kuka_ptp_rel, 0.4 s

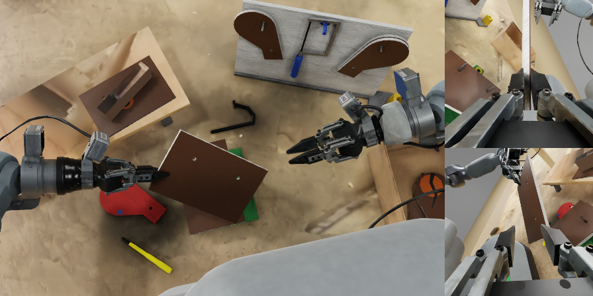R joints -65 24 -2 99 64 -22 -65, 263 -122 356, -6 97 -24, 67 -14 -73, 35. L joints 52 -26 13 -91 -62 28 69, 285 121 335, -13 -96 -26, -60 -13 79, 8. Camera 112 45 1191, 22 -5 -97, -21 -98 0

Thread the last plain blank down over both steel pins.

R: PTP_REL {A1 0.29, A2 -0.16, A3 -0.51, A4 0.00, A5 0.23, A6 0.17, A7 0.09}
R: GRIP(34.2)
L: PTP_REL {A1 -7.51, A2 -2.89, A3 4.16, A4 -1.05, A5 4.65, A6 4.71, A7 1.42}
L: GRIP(0.0)
